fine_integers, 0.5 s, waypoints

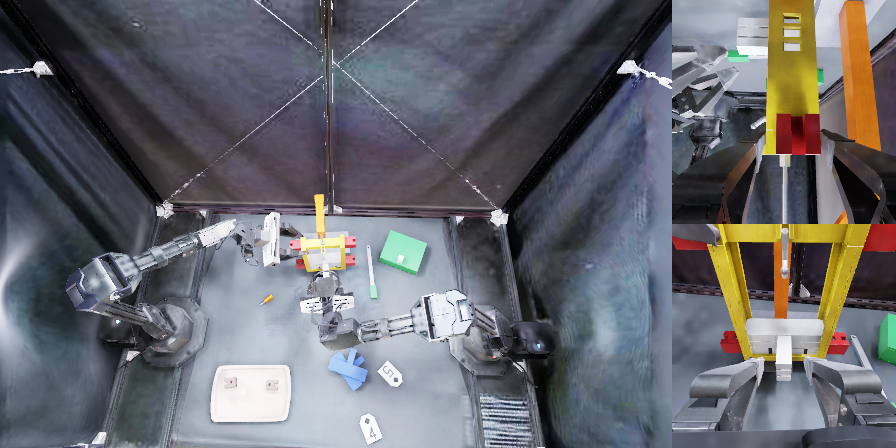R 147 6 103, 90 7 -44, 10 -99 4, 39. L 217 76 198, 7 -77 -64, 100 9 0, 42. Camera -241 -32 1236, 45 1 -89, 2 -100 0
14702,575,10256,-26375,-1636,-16575,3928,21726,7641,19760,16129,17598,-7540,4158

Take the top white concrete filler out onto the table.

14923,776,10603,-26317,-1420,-16660,4022,21731,7653,19759,16126,17598,-7535,46
